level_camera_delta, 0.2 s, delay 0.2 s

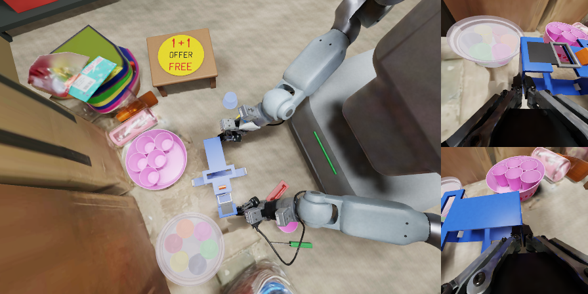R -17 823 202, -66 72 -22, -22 9 97, 4. L 42 822 -67, -79 61 -8, -22 -16 96, 4. Camera 937, 0 98 21, 100 0 0

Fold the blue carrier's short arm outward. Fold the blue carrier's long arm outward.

R488506525471496493496 L515510475526495507496
